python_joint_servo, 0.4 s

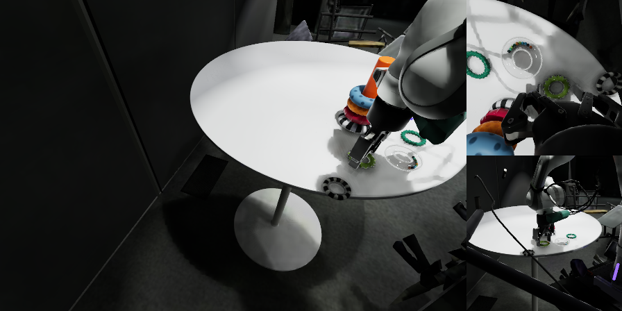R joints 29 23 -17 -139 20 160 -18, 476 80 9, 0 0 -100, -25 97 0, 83. Camera 265 536 423, 62 -29 -73, -42 -91 1
arm.servo_j([0.503, 0.402, -0.290, -2.424, 0.344, 2.797, -0.322])
arm.gripper.move(0.083)

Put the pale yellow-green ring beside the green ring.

arm.gripper.move(0.040)
